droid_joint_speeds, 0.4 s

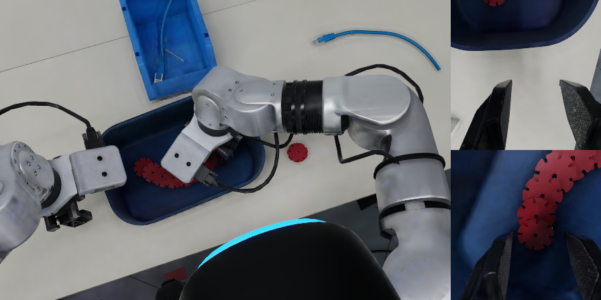R joints -84 -33 84 8 13 26 66, 273 -14 23, -11 16 -98, 82 57 0, 45. L joints -108 81 -104 -24 -39 42 -57, 242 174 100, -1 -13 -99, -100 -1 1, 41. Camera 75 26 693, 28 -10 -96, -32 -95 0

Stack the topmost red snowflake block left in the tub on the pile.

[0.01, 0.00, 0.00, 0.00, -0.01, -0.01, 0.00, 0.46, 0.00, 0.00, 0.00, 0.00, 0.00, 0.00, 0.00, 0.52]
